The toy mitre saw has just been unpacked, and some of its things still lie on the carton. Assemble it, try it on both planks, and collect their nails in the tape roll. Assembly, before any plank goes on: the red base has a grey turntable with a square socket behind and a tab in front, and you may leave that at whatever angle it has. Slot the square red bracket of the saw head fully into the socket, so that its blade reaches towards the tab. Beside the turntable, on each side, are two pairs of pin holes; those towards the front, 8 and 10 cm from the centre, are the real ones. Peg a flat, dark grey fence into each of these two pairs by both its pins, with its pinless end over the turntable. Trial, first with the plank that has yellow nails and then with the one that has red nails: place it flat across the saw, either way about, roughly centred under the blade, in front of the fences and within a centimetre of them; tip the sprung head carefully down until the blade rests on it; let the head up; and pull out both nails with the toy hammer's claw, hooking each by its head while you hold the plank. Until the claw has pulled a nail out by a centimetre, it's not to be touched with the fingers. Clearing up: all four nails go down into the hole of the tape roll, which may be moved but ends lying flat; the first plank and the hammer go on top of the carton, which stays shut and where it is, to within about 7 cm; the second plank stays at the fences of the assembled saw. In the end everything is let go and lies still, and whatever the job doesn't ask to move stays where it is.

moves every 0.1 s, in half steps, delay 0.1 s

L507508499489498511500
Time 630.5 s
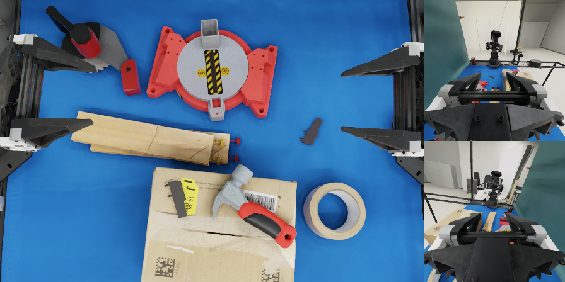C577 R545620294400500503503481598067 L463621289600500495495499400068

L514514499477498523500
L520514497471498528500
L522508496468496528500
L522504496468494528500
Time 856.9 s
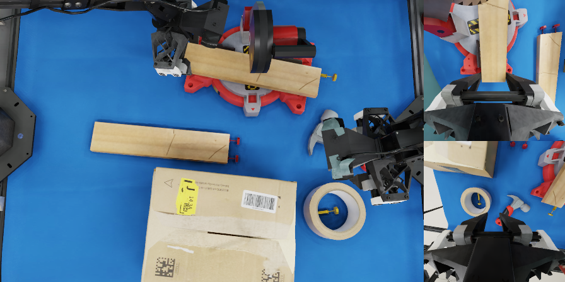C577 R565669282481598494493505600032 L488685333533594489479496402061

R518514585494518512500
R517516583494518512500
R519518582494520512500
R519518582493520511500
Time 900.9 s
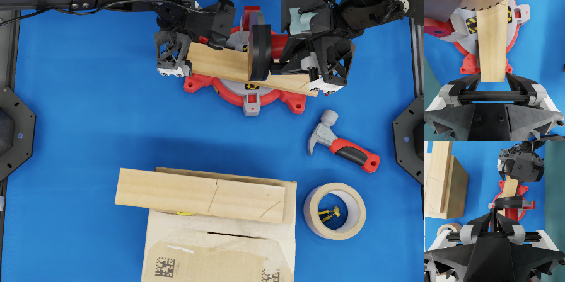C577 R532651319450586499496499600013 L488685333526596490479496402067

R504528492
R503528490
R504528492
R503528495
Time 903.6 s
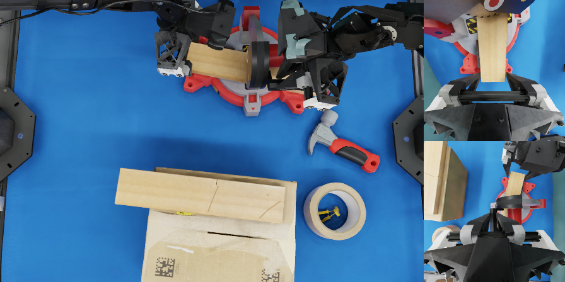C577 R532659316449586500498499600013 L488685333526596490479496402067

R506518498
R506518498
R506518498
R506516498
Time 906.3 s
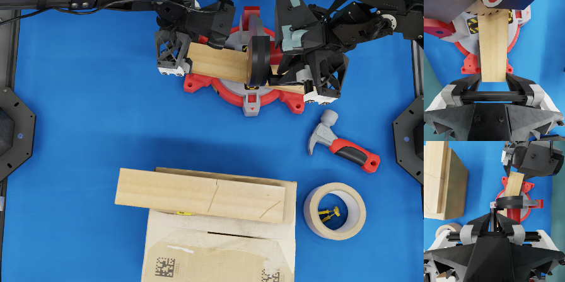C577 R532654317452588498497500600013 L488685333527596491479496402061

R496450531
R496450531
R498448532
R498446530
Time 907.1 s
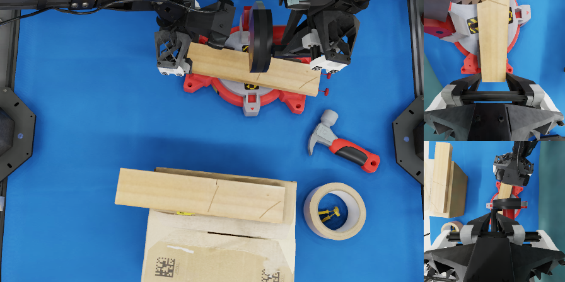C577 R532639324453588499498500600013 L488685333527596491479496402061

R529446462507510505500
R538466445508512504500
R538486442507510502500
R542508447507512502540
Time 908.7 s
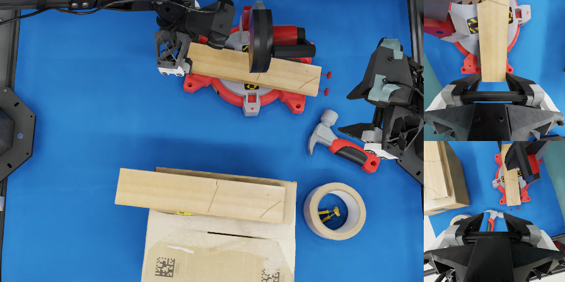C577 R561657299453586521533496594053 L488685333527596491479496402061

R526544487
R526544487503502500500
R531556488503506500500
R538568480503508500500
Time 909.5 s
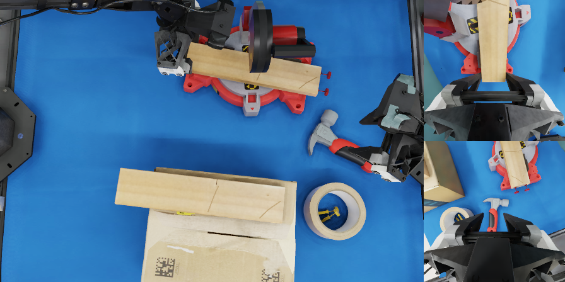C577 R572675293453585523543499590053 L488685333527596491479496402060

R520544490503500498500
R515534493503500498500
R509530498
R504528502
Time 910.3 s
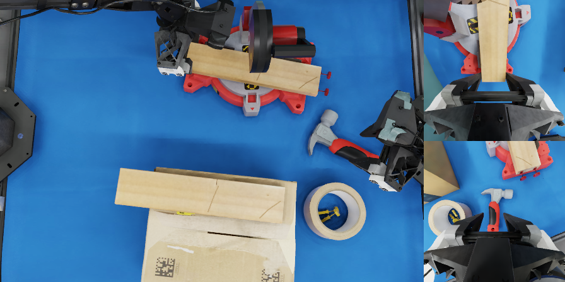C577 R575684291454586523545501589053 L488685333527596491479496402060

R499520506
R502514506
R503508508
R503504508
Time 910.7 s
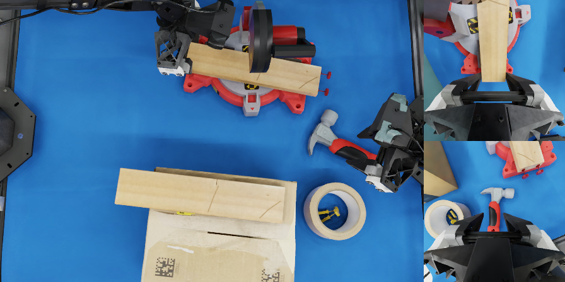C577 R574686291454585523546501589053 L488685333527596491479496402060

R502504506
R502504506
R502504506
R502504506
R502504506
R502504506
R502504506
R502504506
R502504506
R502504506
R502504506
R502504506
R504502505
R504502505
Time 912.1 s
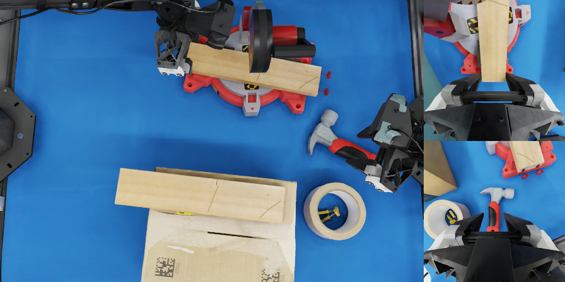C577 R574686291454585524545500589053 L488685333527596491479496402061

R502502503
R502502503
R502502503
R499510506
R498518507
R494526512
R493528513
R494522512
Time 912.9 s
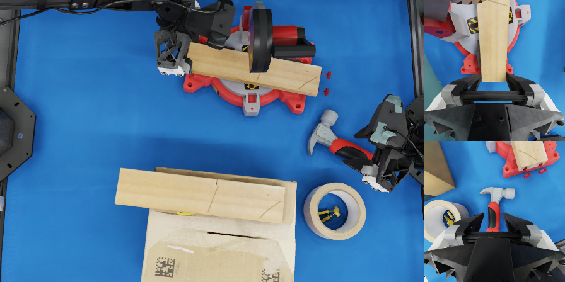C577 R573690292454585524545500589053 L488685333527596491479496402061

R495518509
R495516509
R497518510
R497516510
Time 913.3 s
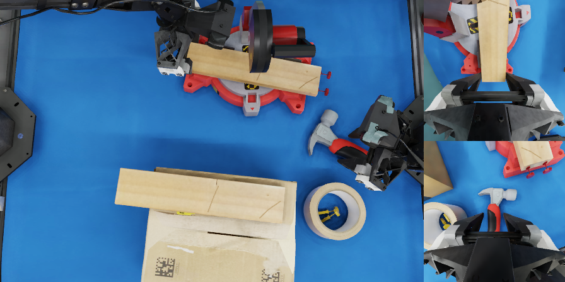C577 R572692292453585523545500589053 L488685333527596491479496402061

R497514510
R497512510
R499508508
R502504506
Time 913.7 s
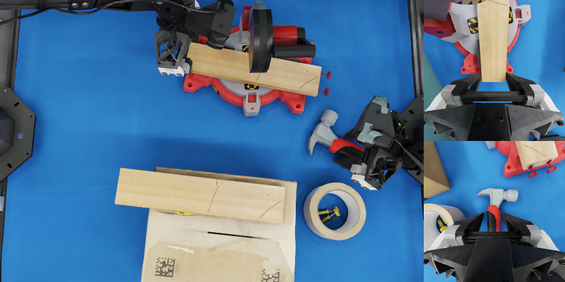C577 R571694293454586523545500590053 L488685333527596491479496402061

R502502506
R502502506
R504502505
R502502506
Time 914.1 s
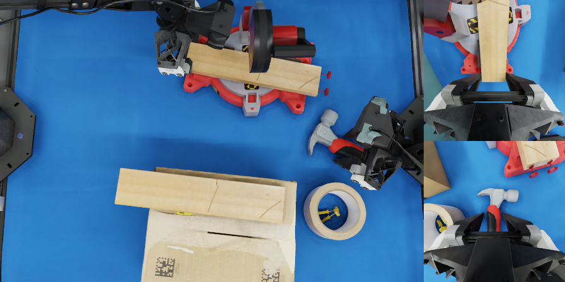C577 R571694293454585523544500590053 L488685333527596491479496402061

R503502508
R504502505
R504502505502502499462
R503502508502502499462
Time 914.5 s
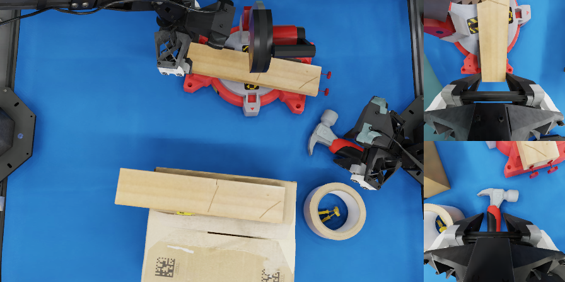C577 R571695293454586523545500590040 L488685333527596491479496402061

R502500506503500500475
R502500506503500500481
R503502508504500499481
R502502506504500499481
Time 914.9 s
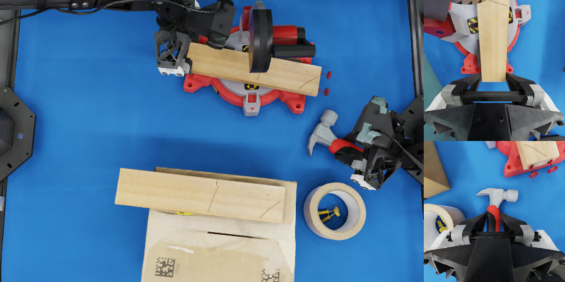C577 R571694293454585523545500590035 L488685333527596491479496402061

R505502506
R504500505
R504500505
R504502505
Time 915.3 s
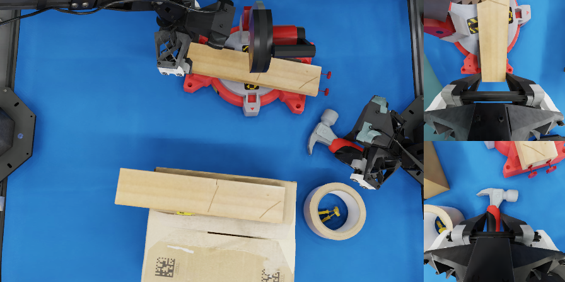C577 R571694293454585524545500589035 L488685333527596491479496402061

R502502503
R504502505
R502502503
R504502505
R502500503
R504500505
R504502505
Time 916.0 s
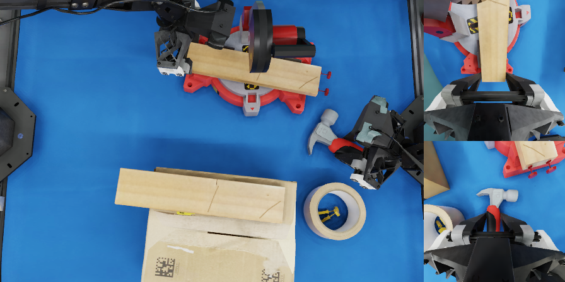C577 R571694293454585524545499589035 L488685333527596491479496402061

R504502505
R504502505
hold
R504502505
R504502505
R502500503
R504476505
R502454503
R499428506510500503490
R498416507517500505490
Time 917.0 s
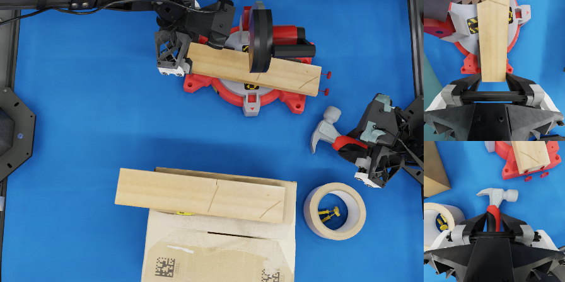C577 R571688295454585526543496590035 L488685333527596491479496402061

R500416520527498502490
R500422533536496500490
R502436554542496498490
R503448566543496497490
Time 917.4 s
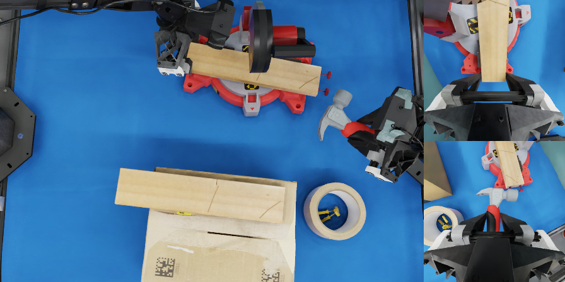C577 R573675301454578541541478588035 L488685333527596491479496402061

R500464548529498498490
R500470556529498498490
R503472569533496494490
R504478560529500495490
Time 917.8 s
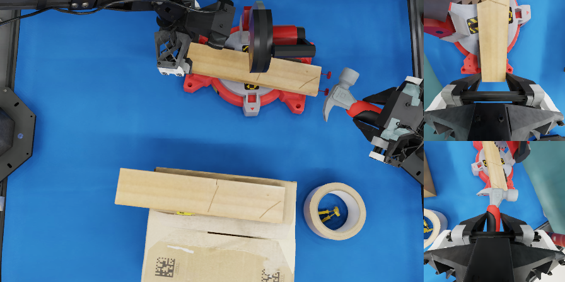C577 R573670310454571554537460584035 L488685333527596491479496402061

R511490563529500492490
R512494564529498492490
R512496564528498491490
R511500553524500491490
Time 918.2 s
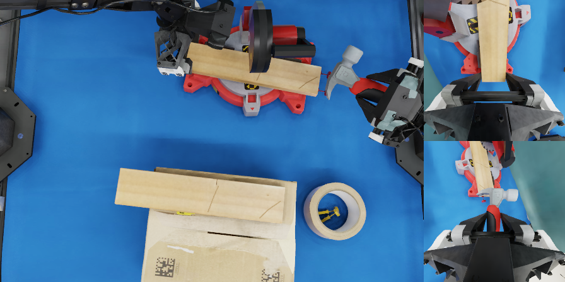C577 R576668321458564564535446577035 L488685333527596491479496402061

R507504541521498491490
R506508533517498492490
R504504522511500494490
R503508513508500497490
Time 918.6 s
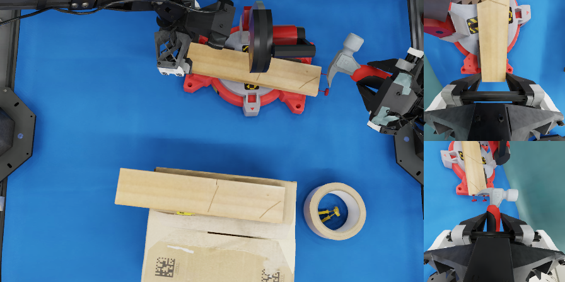C577 R577669326460560569531439572035 L488685333527596491479496402061

R499512506506500498490
R498512504
R498512501
R498512497
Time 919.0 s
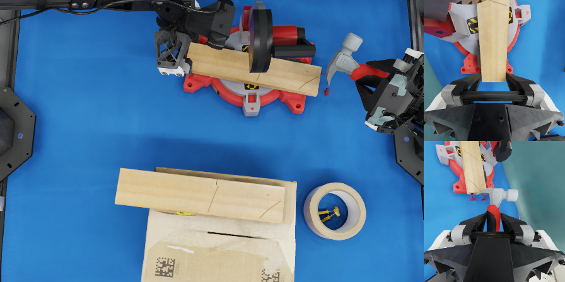C577 R577671327461560570532438571035 L488685333527596491479496402061

R496514495
R496510495
R500504500
hold
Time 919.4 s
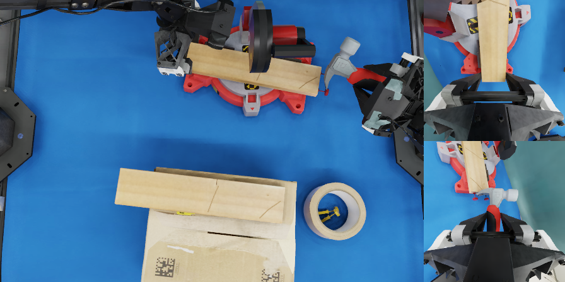C577 R576673326461560570531438571035 L488685333527596491479496402061

hold
hold
hold
R498502501
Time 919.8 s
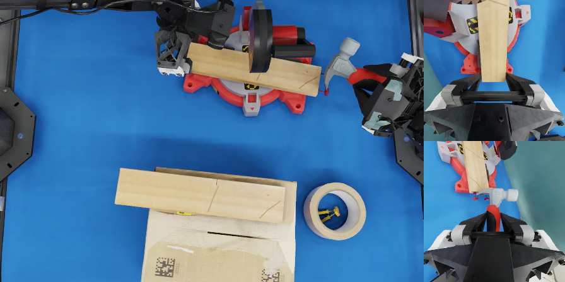C577 R576673326460559570531437571035 L488685333527596491479496402061

R496508498
R498512497
R498512497
R499512496
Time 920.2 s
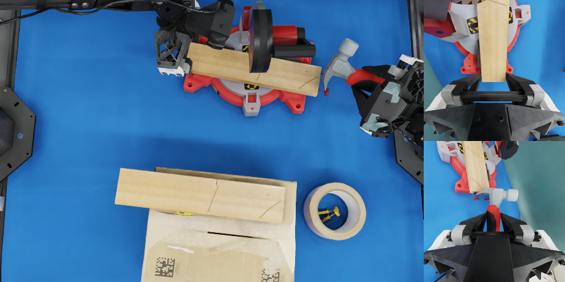C577 R576675326460559570532437571035 L488685333527596491479496402061

R499512496
R500508497
R500504500
hold
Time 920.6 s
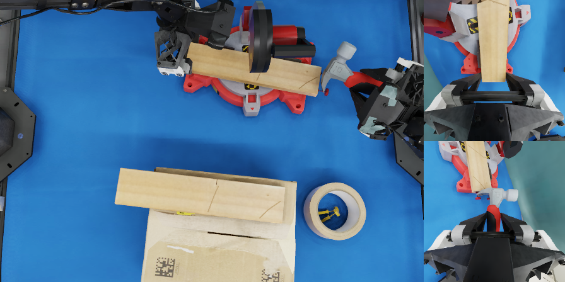C577 R576676325460559570531436571035 L488685333527596491479496402061

hold
hold
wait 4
R503504500
R503506500
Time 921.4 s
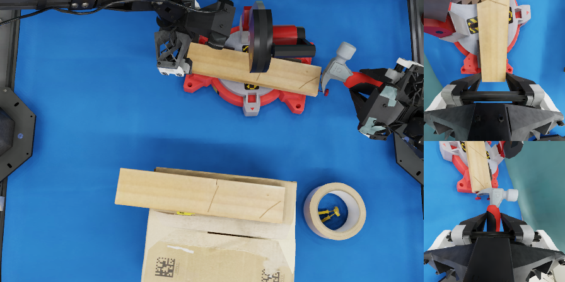C577 R576676325460559570531436571035 L488685333527596491479496402061

R503508500
R503508500
R501508502
R501508502
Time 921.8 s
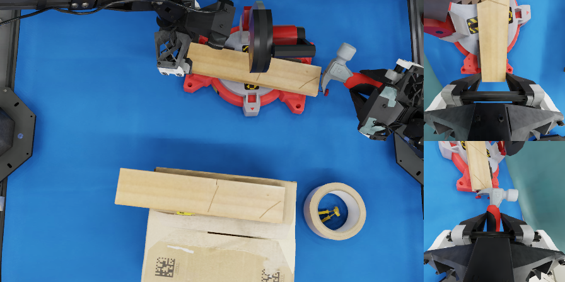C577 R576678325460559570531437571035 L488685333527596491479496402061

R503508500
R506508501
R506508498
R505506496
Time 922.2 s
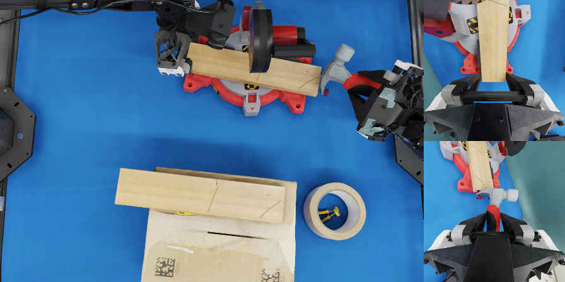C577 R575678325459559570532437571035 L488685333527596491479496402061

R506504498
R506502501
R504500502
R505500503
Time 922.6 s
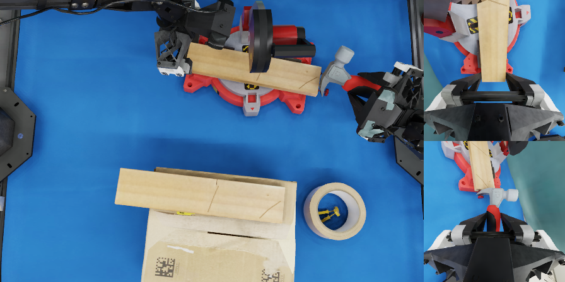C577 R576679324460559570531437571035 L488685333527596491479496402061

R504500502
R504500502
R504500502
R504502502
R504500502
R504500502
R504500502
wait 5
R504500499
R507500499
R509500498
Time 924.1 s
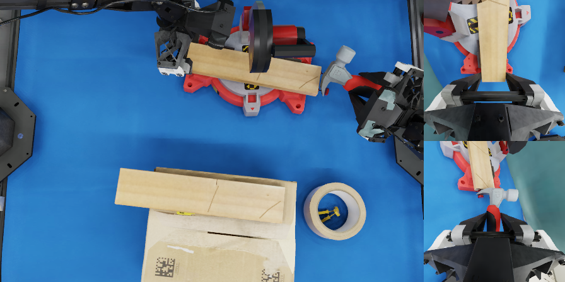C577 R576679324460559570531437571035 L488685333527596491480496402061

R510500497
R510500497
R510502497
R510502497
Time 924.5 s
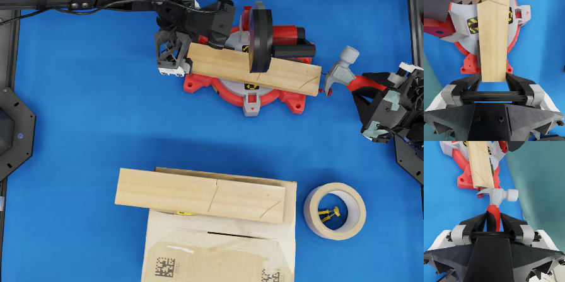C577 R578679324460559570531436571035 L488685333527596491480496402061

R510500497
R508500497
R503502498
hold
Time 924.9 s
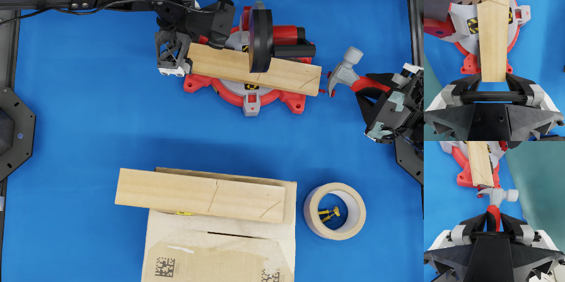C577 R580679324460559571531436571035 L488685333527596491480496402061

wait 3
R498500501
R495496507
R495494507
R497490510
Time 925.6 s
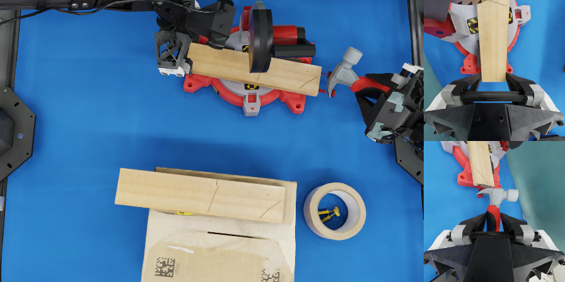C577 R579679324460559570529436571035 L488685333527596491480496402061

R497488510
R497488510
R496484511
R497478512
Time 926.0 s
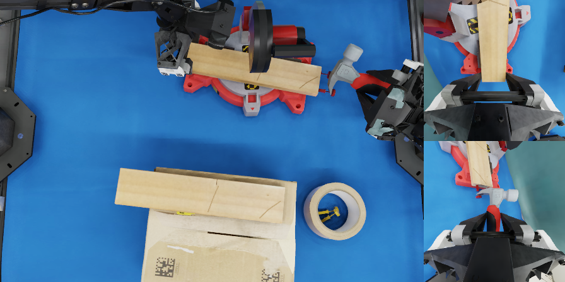C577 R580677325460559570529436571035 L488685333527596491480496402061

R495472517
R494468518
R488468527498504504490
R483468534499504506490
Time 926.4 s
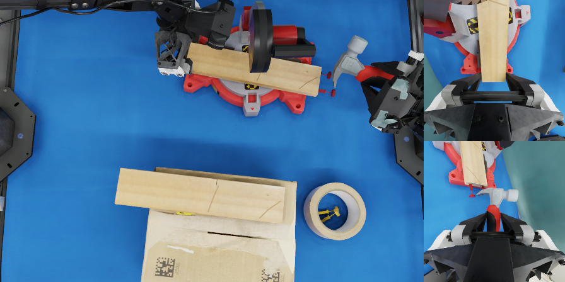C577 R581674329462560570528435571035 L488685333527596491479496402061

R483474526501502507490
R480478523501500507490
R479478522499498506490
R480478526
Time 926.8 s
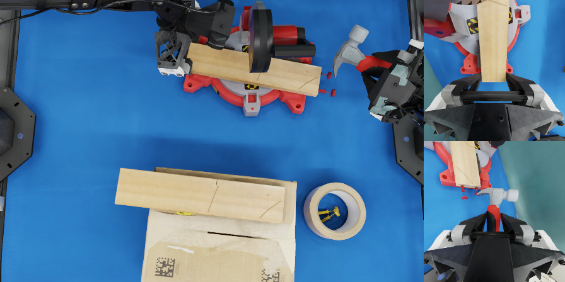C577 R581673333464561570529436571035 L488685333527596491479496402060

R482478519502500506490
R480484513502500506490
R477488510502498506490
R479494506502498506490
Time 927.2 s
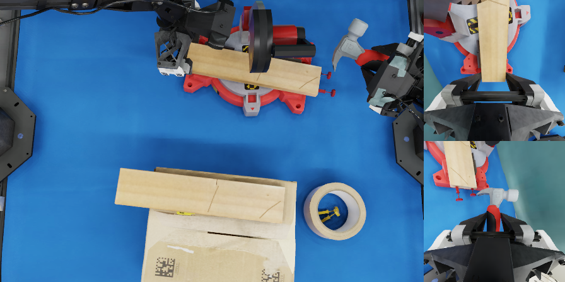C577 R581673336464561570530436571035 L488685333527596491479496402060

R481498502
R482500496
R485498497
R489496499
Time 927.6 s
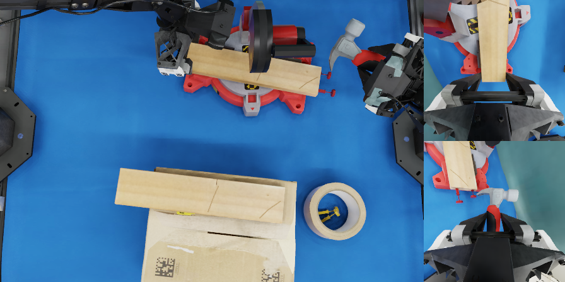C577 R580674336463560571531436570035 L488685333527596491479496402060

R492494499
R492492499
R492494499
R491492502
